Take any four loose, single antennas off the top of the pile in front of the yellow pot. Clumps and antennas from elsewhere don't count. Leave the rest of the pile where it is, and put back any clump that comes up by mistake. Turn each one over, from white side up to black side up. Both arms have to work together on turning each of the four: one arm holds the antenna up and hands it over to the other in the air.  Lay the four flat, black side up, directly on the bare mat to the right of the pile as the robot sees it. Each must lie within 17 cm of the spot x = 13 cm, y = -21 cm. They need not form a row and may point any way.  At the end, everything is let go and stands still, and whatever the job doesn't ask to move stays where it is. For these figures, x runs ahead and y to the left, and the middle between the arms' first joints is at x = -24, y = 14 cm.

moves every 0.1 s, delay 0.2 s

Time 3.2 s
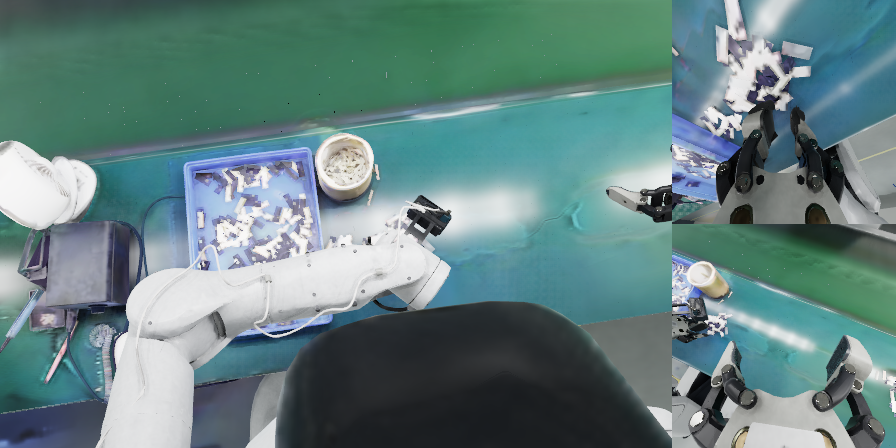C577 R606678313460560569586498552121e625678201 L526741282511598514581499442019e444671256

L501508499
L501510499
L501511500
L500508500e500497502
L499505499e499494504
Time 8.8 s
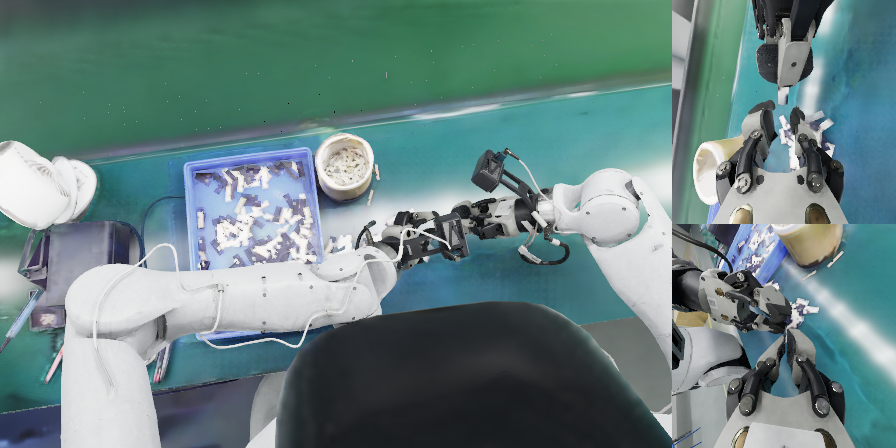C577 R552721301418557504527533590001e629673225 L539729302556564552533541415023e431663258

R539509489546469496500 L505508492478484510513
R544513482555460495500e528428508 L505511492477483510500
R548520472564449493500e523436507 L505513493477483511500
R550526461573438490500e518444507 L505515494476483511500
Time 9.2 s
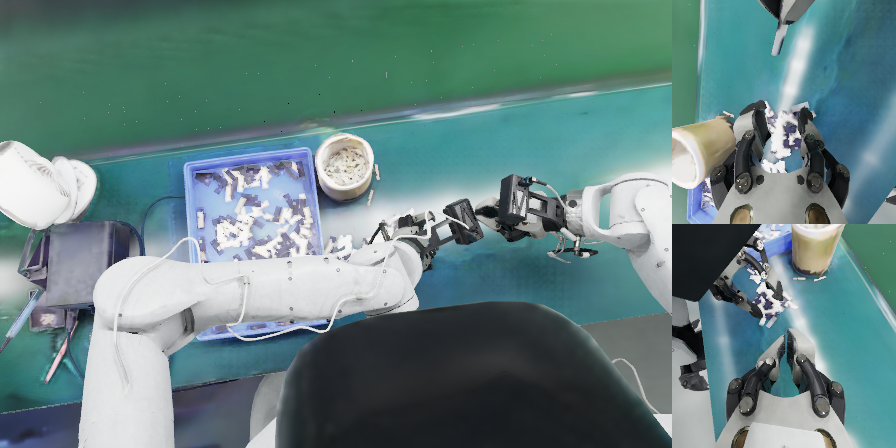C577 R560722305420558515517497599001e635664224 L538734297537584540546521414040e440664260

R544533449578427487500e512461505 L505514496480485509500e540504498
R539540439581420483500e506479501 L503515498483487508500e536503497
R531543435575422481500e502496498 L503514497486490506500
R525545437567429480500e498508495 L502510499491493504500
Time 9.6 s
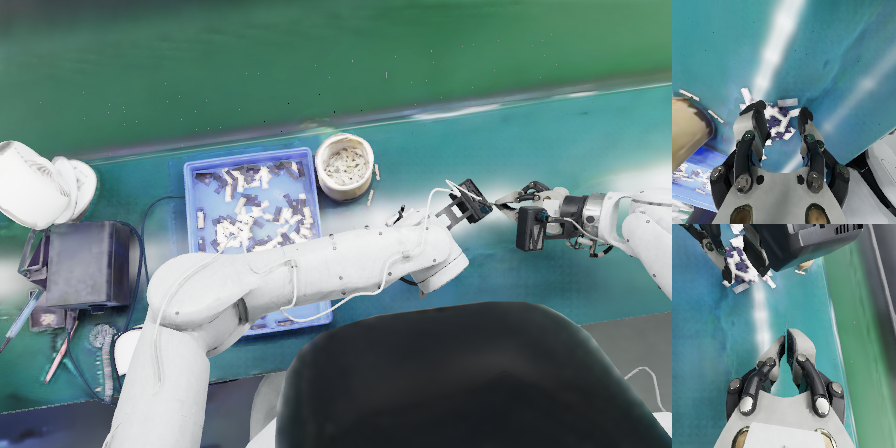C577 R571727309420553527480434572001e638656224 L539741294515598516563503423040e456664260

R518540447548445484500 L501507499495496502500
R511531463528465490500 L501504500497498501500
R505514488509489497500 L501502499e503495503
R501501501 Le501495503
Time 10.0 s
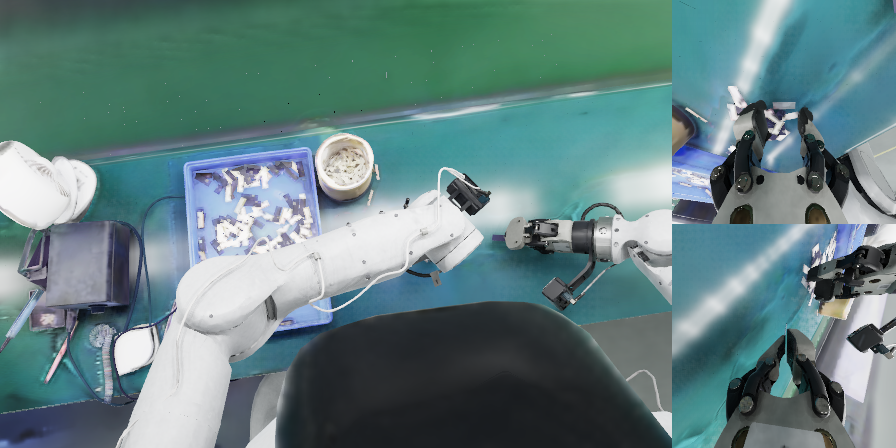C577 R575738294418557509444418508001e638656224 L539743294511599510567500426040e462664260

R501500501
R502500501
R501500501
R501500501
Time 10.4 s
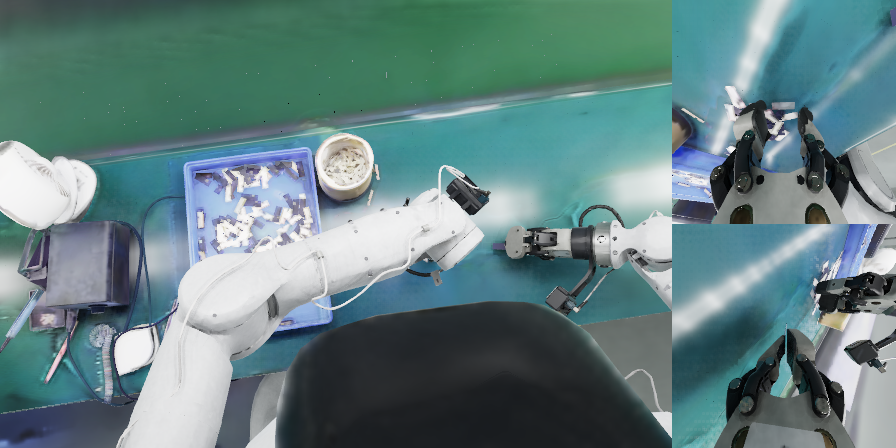C577 R576738294418557510444418506001e638658223 L540743294511599509567499426040e462663260

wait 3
R501502501 L500502500
R501504501 L500505500
R500505500 L500507499
R499505500 L500507498
R499504500 L500505499
R499502500 L500504499
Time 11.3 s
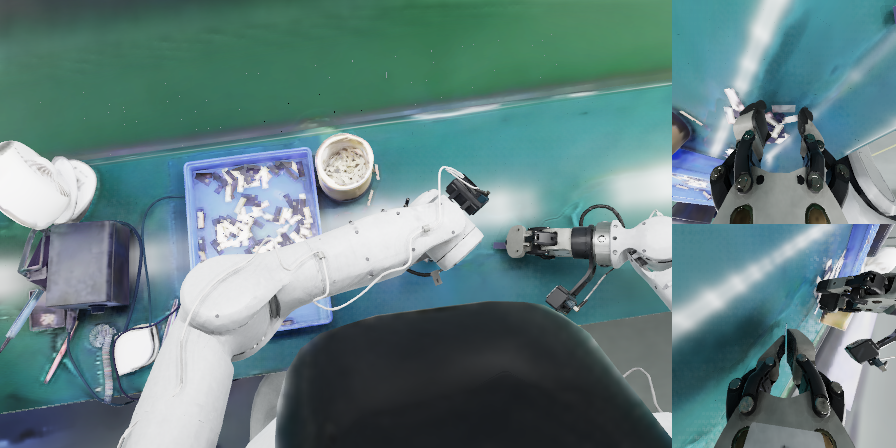C577 R576740295419557510443418506001e637659223 L540745294511599509568499426040e463664260

R499501499500499500514 L500502499500500500484
R499501499500499500510 L500502499500500500484e500494503
R499501499500500500506 L500501499500500500490e500494503
L499501500500501501494
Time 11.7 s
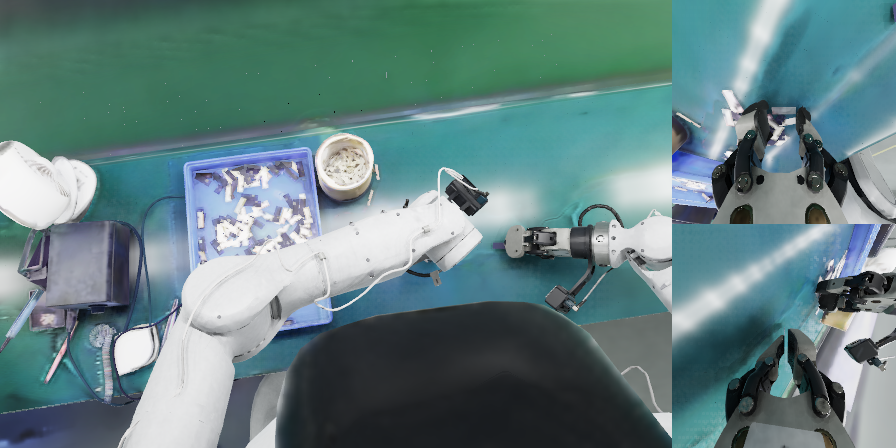C577 R576741295419557510443418506010e637660223 L540746294512599509568499427030e463664260

L499501499500501500494
L499501499500500500494
L499501499500500500504
hold
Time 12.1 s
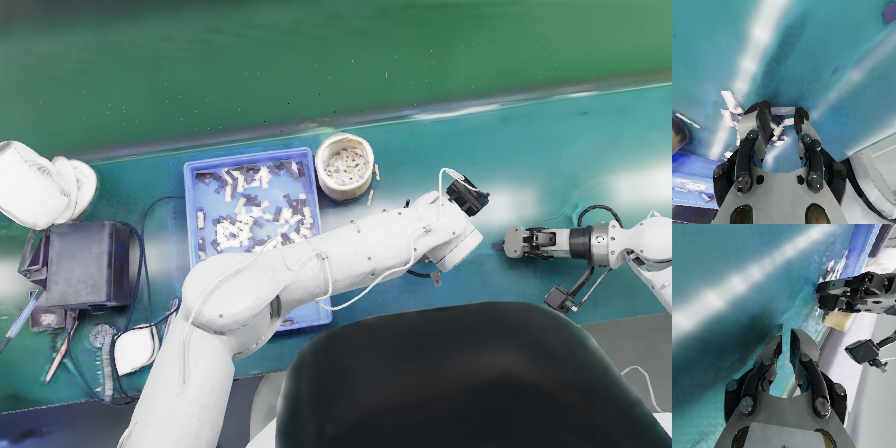C577 R576741295419557510443418506010e637660223 L540746294512599510567499426030e463663260

hold
L499498500
L499495500
R504497500 L500488501503502499500
R507493500 L501482503507504497500
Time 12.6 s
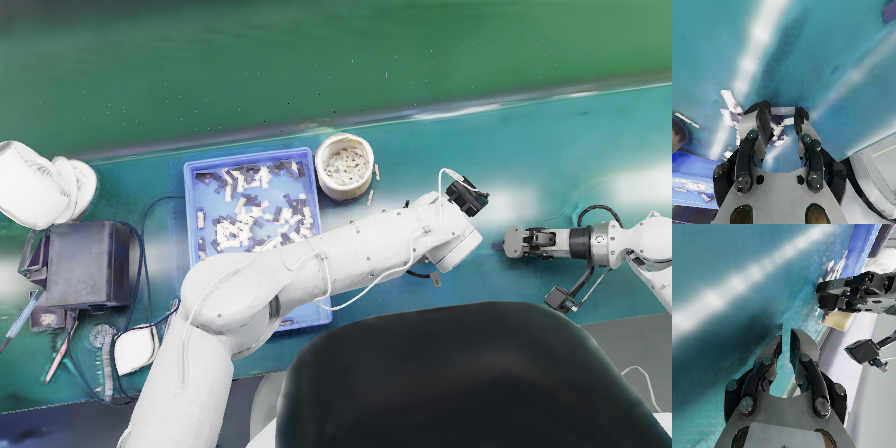C577 R576741295419557510443418506010e637659223 L539745293511599509567499426030e461662261

R506483502495503500500 L501480506514509494500
R503474502489507501500 L501479506518513492500
R492472504476516502500 L501479505520515491500
R483475505463523503500 L501479507522516490500
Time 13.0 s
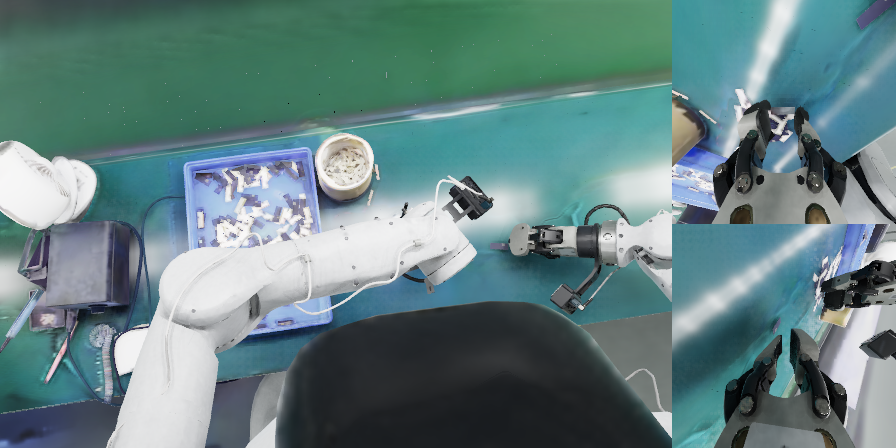C577 R578734295418557510445418516010e639654224 L540739295521595524559508419030e453661262

R475477505458526504500 L500481507522516490500
R472478509457529504500 L500483507522516490500
R468480509457529504500 L500486507520515491500
R467482509457529504500 L499489506518513492500
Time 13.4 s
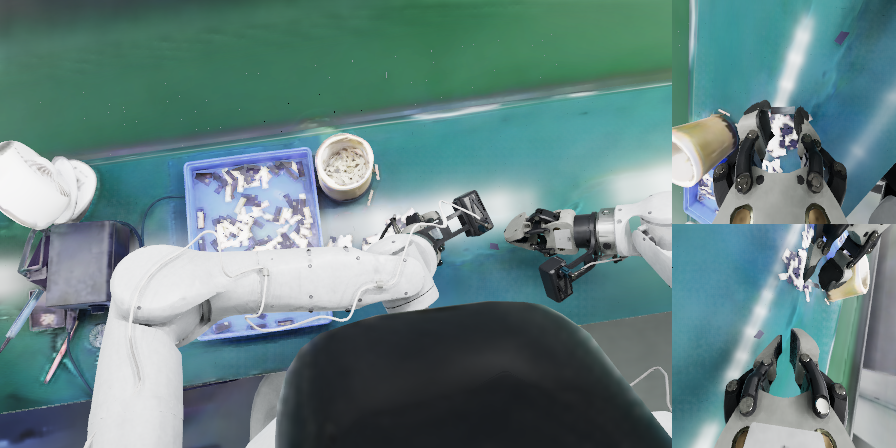C577 R569726297419559507469447579010e639651226 L541731300542578546542528414030e440659262

R465484510458530505500 L499491505515510494500
R463487507453532504500 L499494504512509495500
R461493501443535504500e495500526 L500495504508506496500
R456496497432539505500e492506527 L498497503505503498500
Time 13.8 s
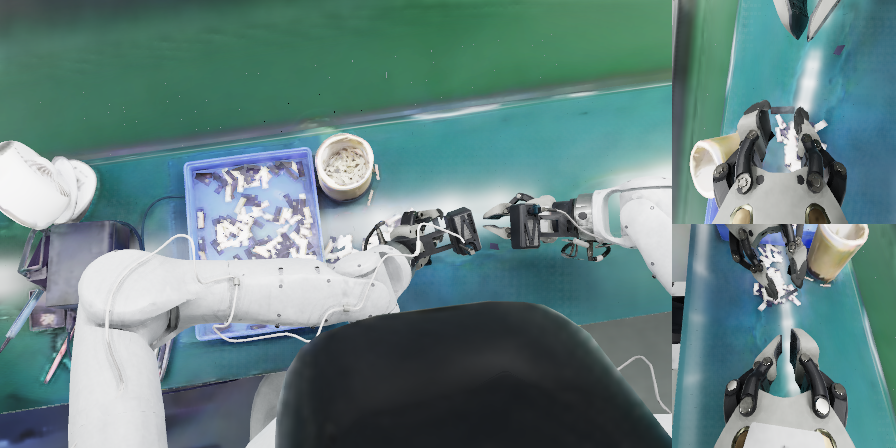C577 R558721303419557511509494599010e637658228 L541727303559561554531544416030e432659261

R458501491429538505500e489512525 L501497501503502499500
R459504483427536506500e487517522 L501498500
R465503476439526506500e488516517 L501497501
R471501476455516505500e490514512 L501497501
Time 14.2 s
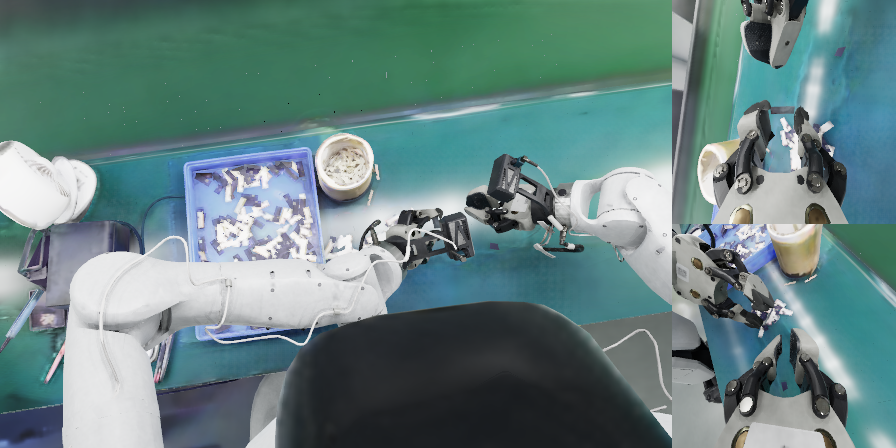C577 R550723307420559512545545577010e635661232 L541727303560559554530547417030e430659260

R483498486479505503500 L501497501
R495498498496500501500 L501498501
R500499502
hold
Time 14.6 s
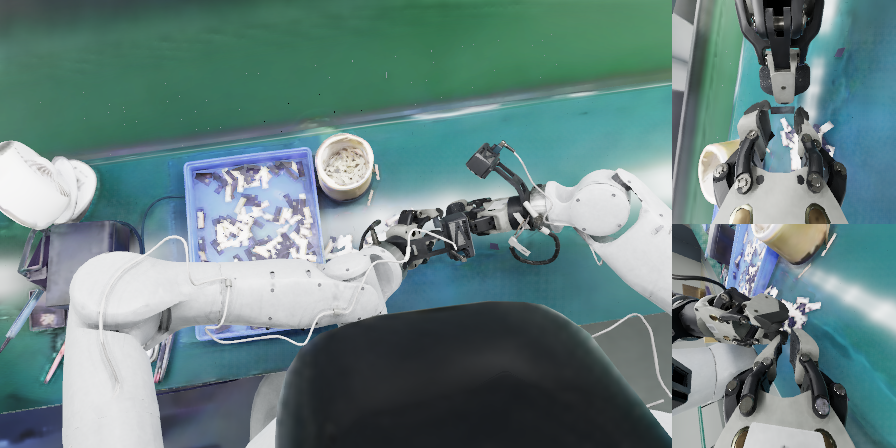C577 R544723302419558502549567556010e633664235 L541726303560558554530547417030e430659260

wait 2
R497502501
R494504502
R491505501
R491506501
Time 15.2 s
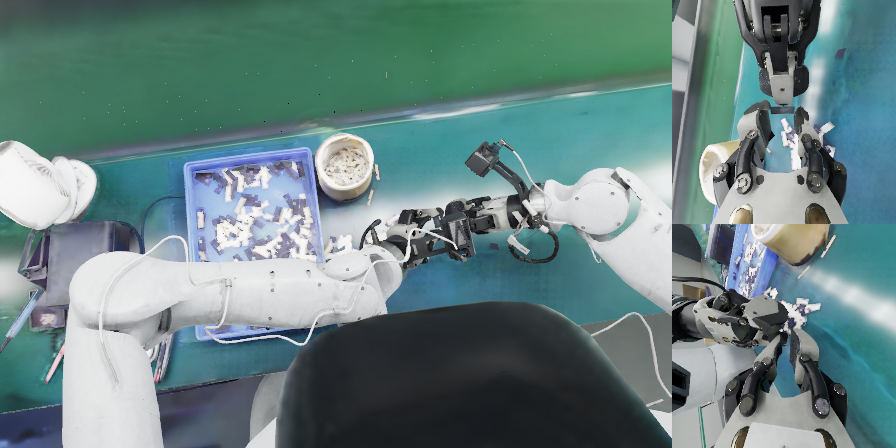C577 R543724302419558502549567556010e632665235 L541726303561558554530547417030e430659260

R494504501
R496502501
R498501501501501501490
R499500500501500501490
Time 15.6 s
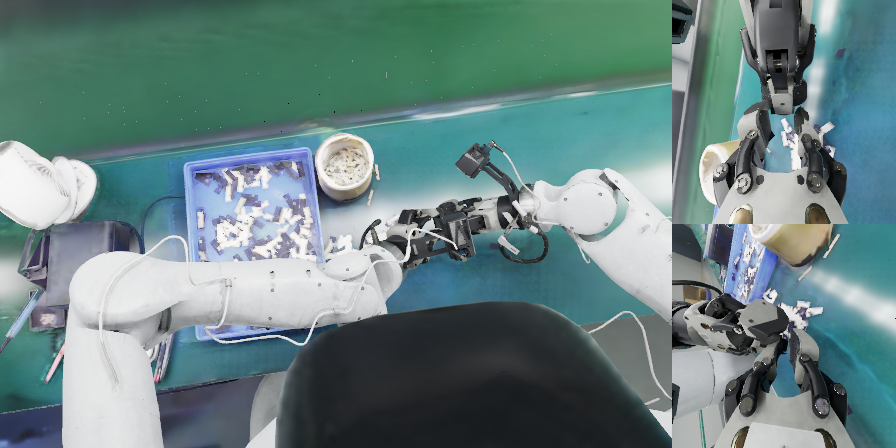C577 R540725302418558502549567556007e631667236 L541726303561558555530547417030e430659260

hold
hold
hold
hold
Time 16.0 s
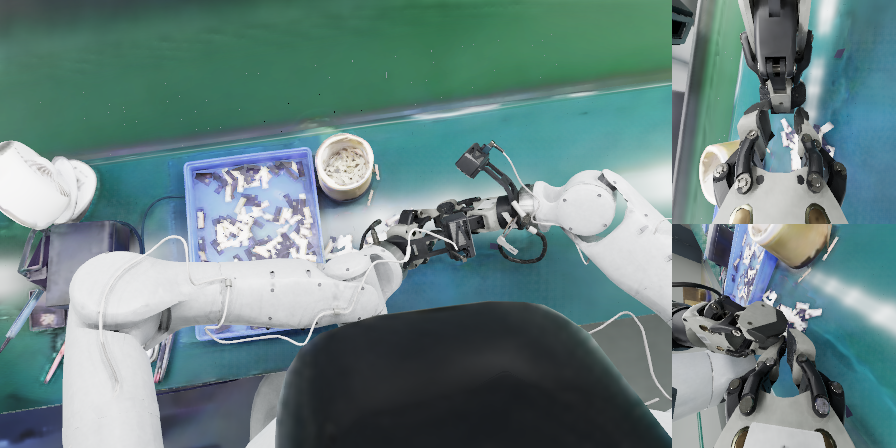C577 R541725303418558503549567557001e630668236 L541726303561558554529547417030e430659260

R500500499 L500500500500499500514
R500499499 L500500500500500500511
R506497500 L500500499500500500507
R512493501
R523492502506497499500 L498502499496497501500
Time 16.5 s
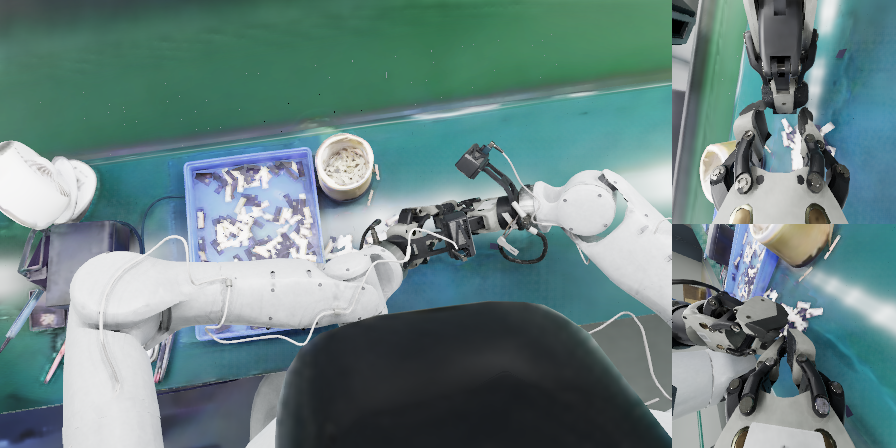C577 R541725302418557502548567557001e631666235 L541726303560558555530547417040e430659260

R531493502511494498500 L496503499493495502500
R537499503524485497500 L495504497489491504479
R539504504536477496500 L493506496485488505479
R537510503541473496500 L493507496482485505487
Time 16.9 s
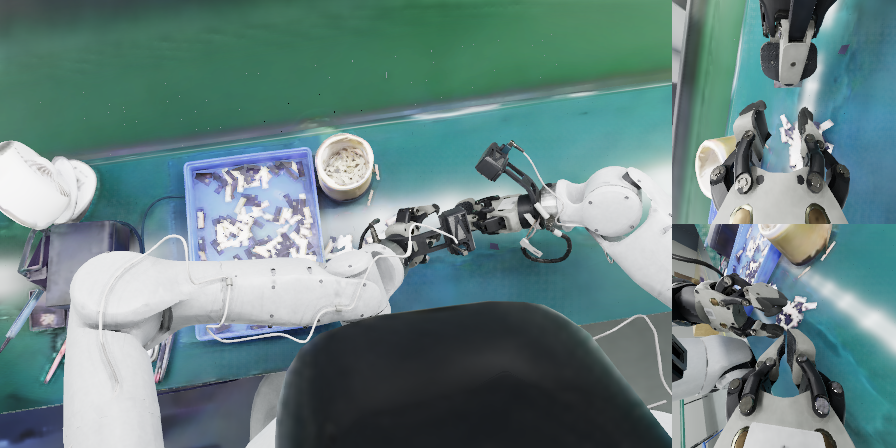C577 R553722302418558503536546581001e635661233 L538728302551568553537538415027e432659261

R536514502544471496500 L490510497480483506500
R533519501547467495500e505488499 L491512497480484506500
R536524496554459493500e504487502 L492513498481484506500
R533528492561450491500e502493502 L493514498481483507500
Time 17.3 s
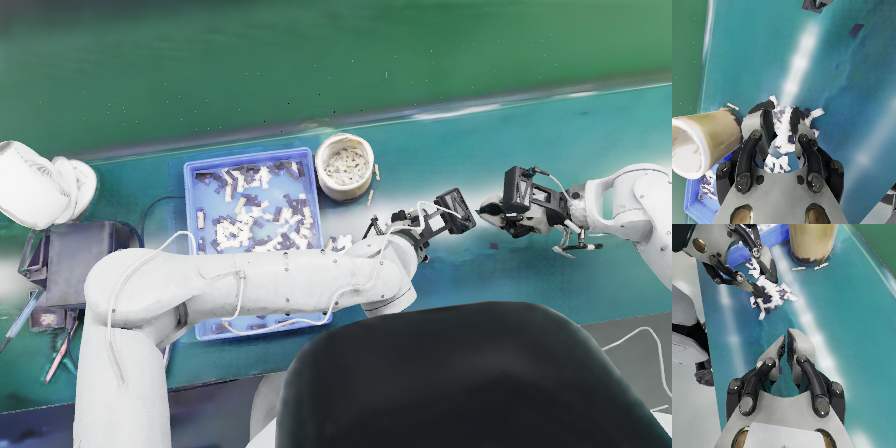C577 R562725306420560509516506599001e636658231 L534732301535584542552520417019e437660262

R531532485568441489500e500497502 L495515498481483507500
R526533477572433486500 L497515499483486505500e524509497
R521535469573427483500 L497515499486488504500e521509497
R515534464567429482500 L498513498489490503500
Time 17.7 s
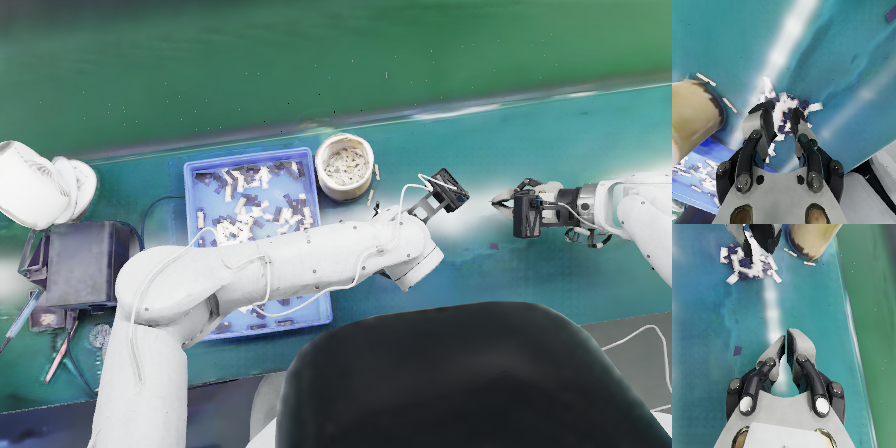C577 R569730313423560521488454588001e637656231 L530738300518595524568505427019e446661262

R511532465557437483500 L500510499492493503500
R507525472538455488500e497509500 L501506499495496501500
R504515485518477494500e497508499 L501504498
R502505497505494499500 L501502498
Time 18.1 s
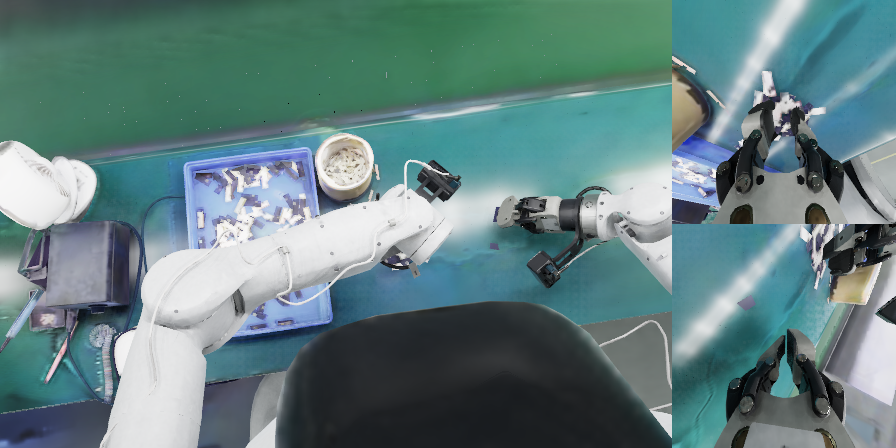C577 R573740304424564510437423511001e636658232 L530743299513598514576500435019e452663261

L501501499
L500501499
L501501498
L501500498
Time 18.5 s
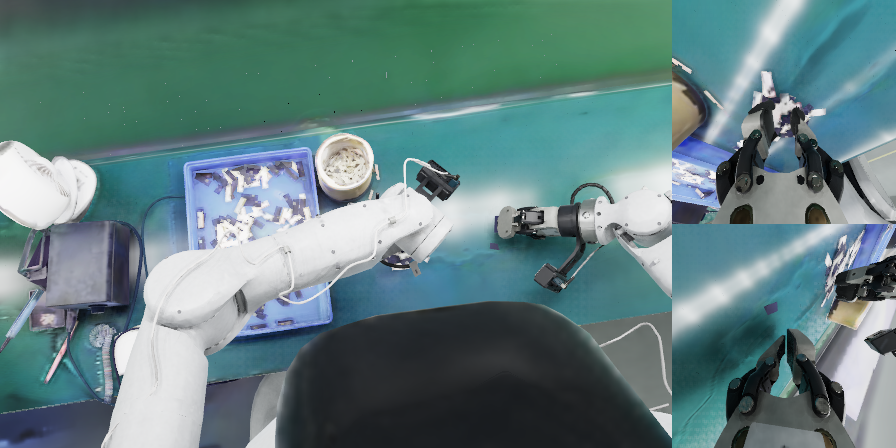C577 R573741304424564509437423507001e636659232 L530743299513598514576500435019e452663261

hold
hold
hold
hold
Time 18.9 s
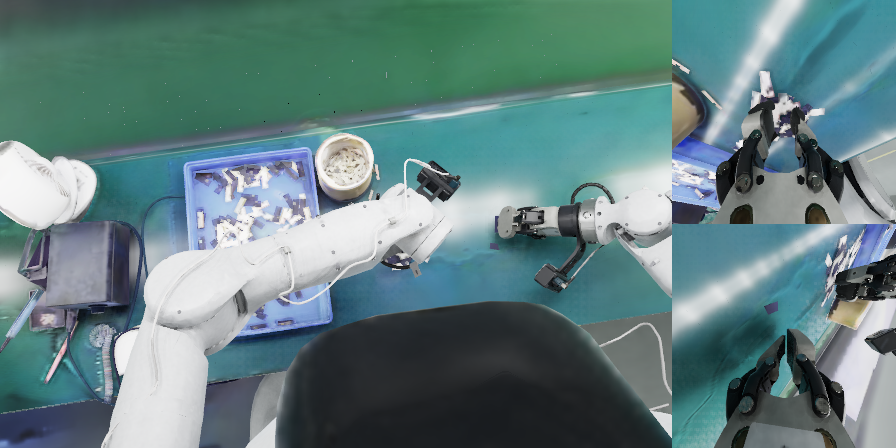C577 R573741304424564509436423507001e636659232 L530743299513598514576499435019e452663261

R500502500 L500503500
R500504500 L500506500
R499505500 L500507500499500501500
R499505500 L501507499
R500504500 L501505499
R500502500 L501504499
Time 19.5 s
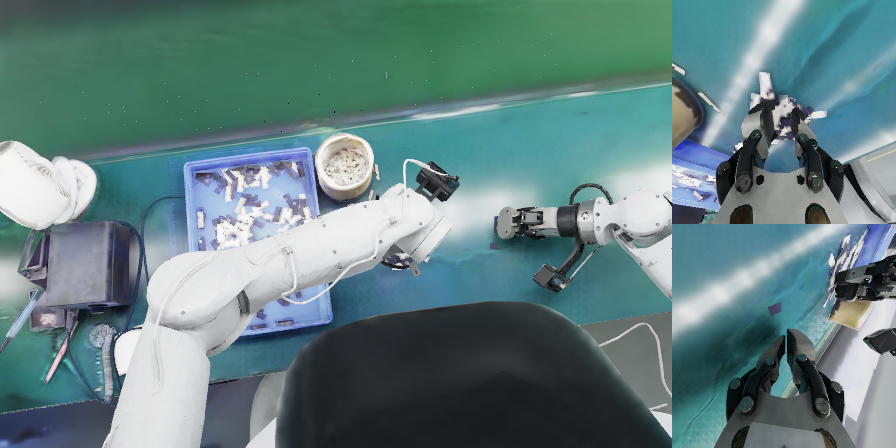C577 R573743304424564509436423507001e635660232 L530745299512598513576499435019e453664261

R500501500500500500514 L501501500501501500487
R500501500500500500510 L501501500501501500487
R500501500500500500506 L500501500500500500493
Le500496502
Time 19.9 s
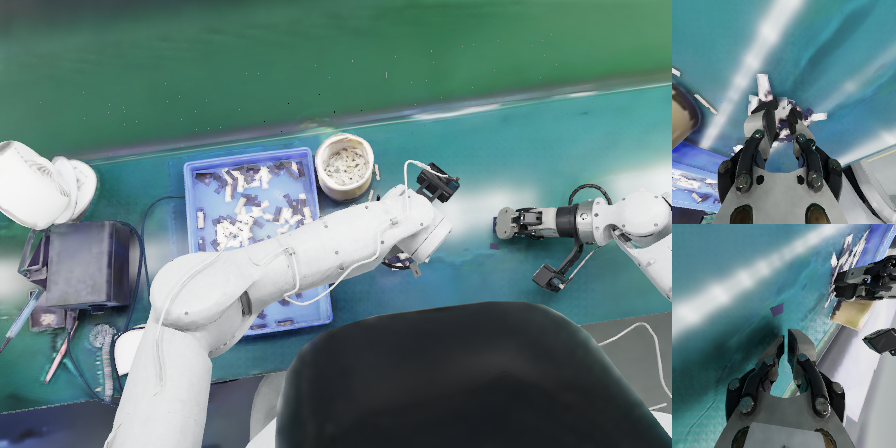C577 R573743304424564509436423507010e635661232 L530746299512598513576499435010e453664261

Le500495503
hold
L499500500500500500504
hold
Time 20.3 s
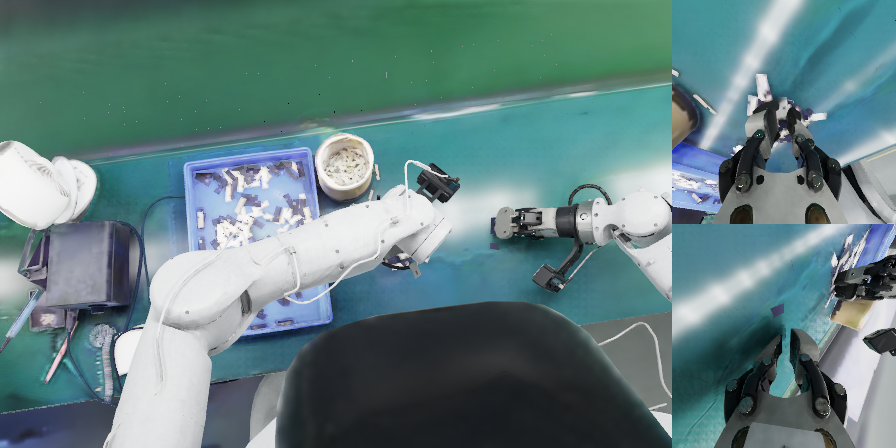C577 R573743304424564509436423507010e635661232 L530746299512598513576499435010e453663261

R503497500 L500498500
R506493499 L500495500
R507483498495504500500 L501488501504503499500
R507475497490508501500 L502483501507506497500
R499471497478518503500 L504480502513511495500
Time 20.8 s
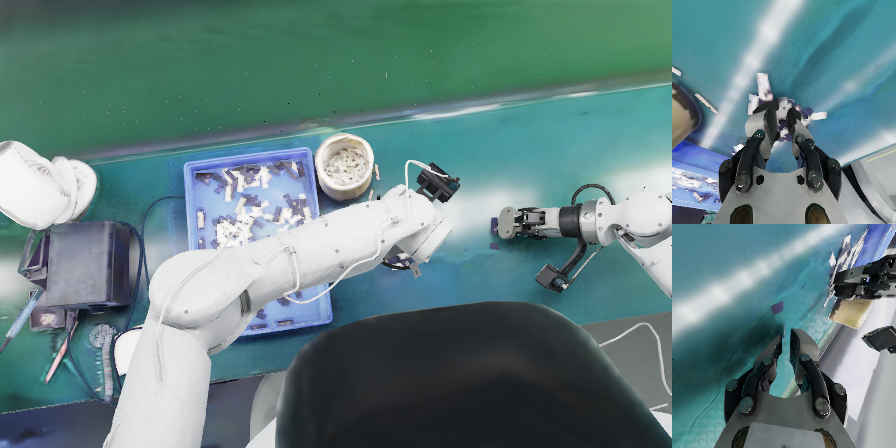C577 R575740304424564509437423511010e636658231 L530744299513598515575500434010e451663261

R491471496466526505500 L505480502518515493500
R481472496461530506500 L507480500520518492500
R478475498458532505500 L508481500521519492500
R475479496457531506500 L509483500522519492500
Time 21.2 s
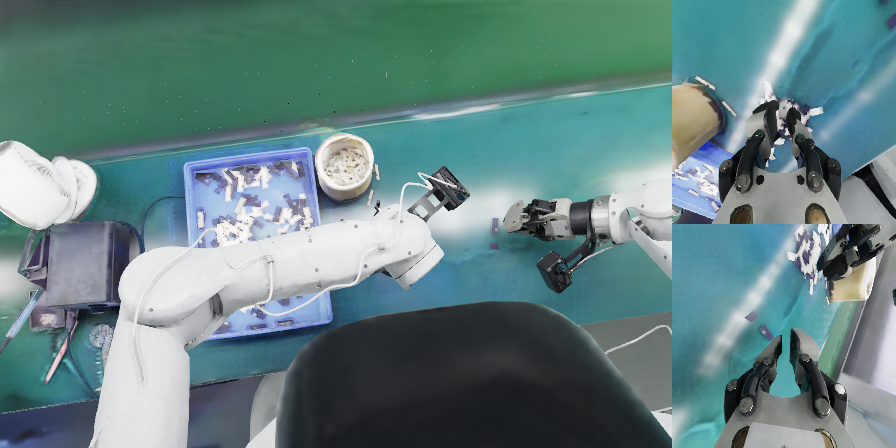C577 R571728303422563508461442572010e639651231 L533735301530588537559514420010e441661262

R473480497457531506500 L510486499522519492500
R470485497457531505500 L509490499520518493500
R466487496452533506500 L507492499518516493500
R462490493445536507500 L505494500514513495500e486504493
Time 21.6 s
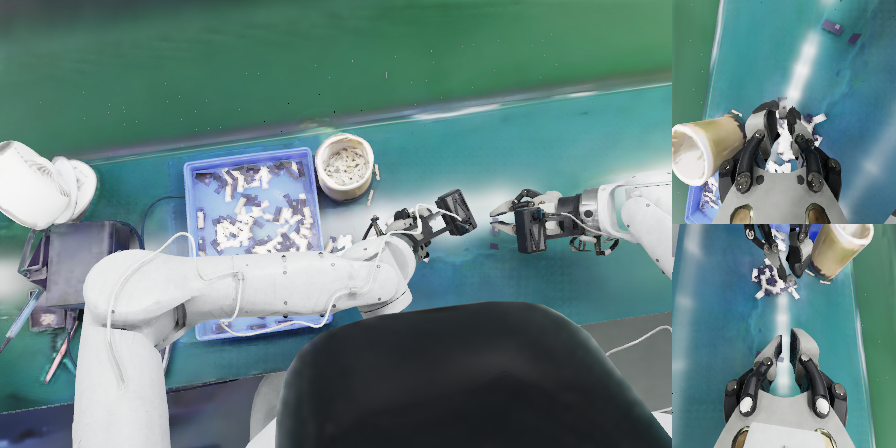C577 R563722303421561508497483599010e639651231 L538729303549571551541533415010e433660260

R459493489436539508500e492516512 L503497499511510496500e490504494
R460497485434538508500e491519512 L503498499507506497500
R461500480433535509500e490521512 L501499499504504499500
R467500476446524508500e491518510
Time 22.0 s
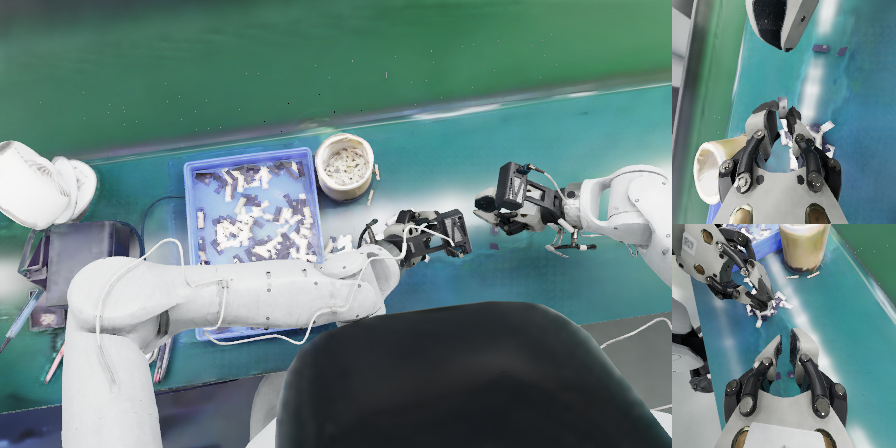C577 R555721307421560514535525590010e637654233 L540727303561558554531546417010e429661259

R475499479462514507500e493514507
R488499491486504503500
R499500500
hold
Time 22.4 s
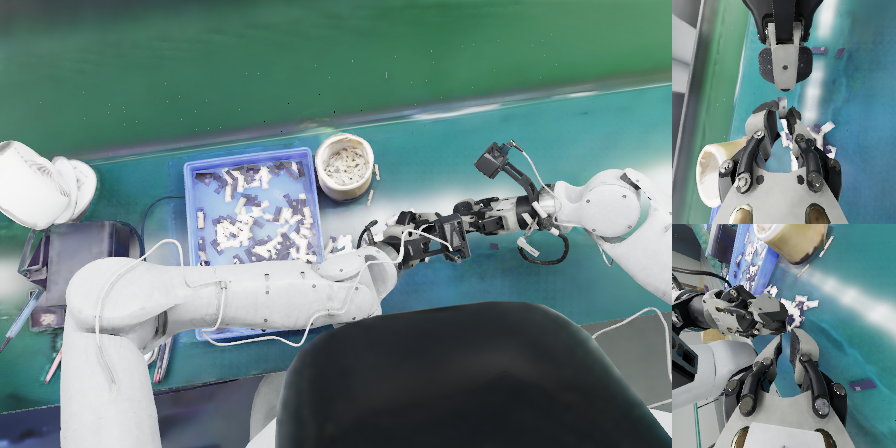C577 R547722301418558502549567557010e635659235 L540727303562556554530547417010e428661259

hold
hold
R496501500
R492503501
R490506500
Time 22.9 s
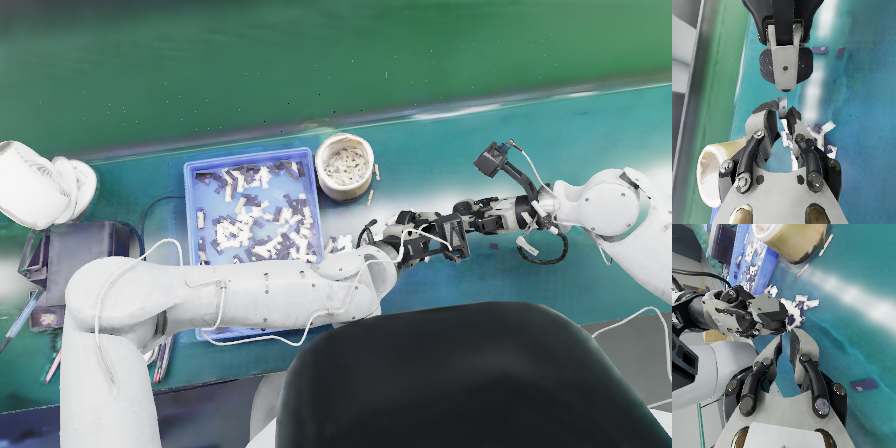C577 R546722302418558502549567557010e634660236 L540727303562556554530547417010e428660259

R490507500
R493505500
R495502500
R497500500500500501490
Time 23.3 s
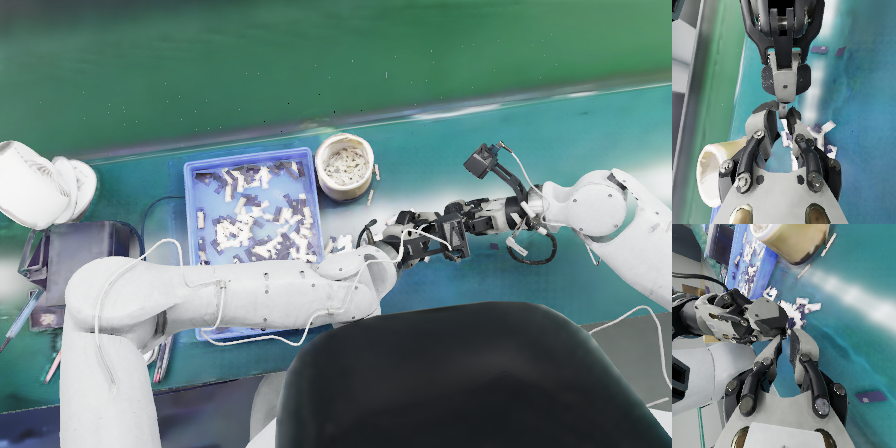C577 R543724302419558502549566556010e633662237 L540727303562556554530547417010e428660259

R498499500500500501490
hold
hold
hold
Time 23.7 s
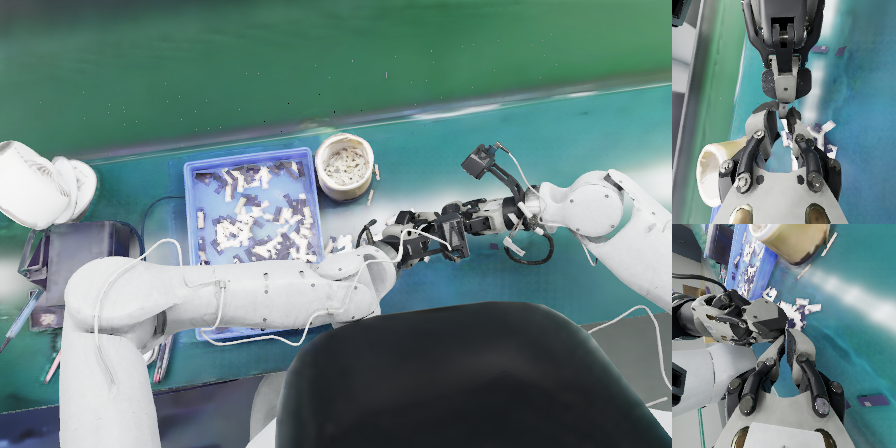C577 R543725302418558502549567556001e633663237 L540727303562556554530547417010e428660259

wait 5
L500500500500500500514
L500500500500500500509
R506497501506497499500 L499501500500500500505
R513495502511493499500 L498501501
